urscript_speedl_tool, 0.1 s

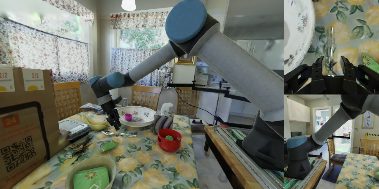R -122 329 620, 44 90 -2, -4 0 -100, 36. Camera 395, 1 21 98, 100 -7 0

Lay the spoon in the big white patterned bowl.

speedl(in_tool([0.002, 0.007, -0.007, 0.00, 0.00, 0.00]), a=5)
rq_move(147)
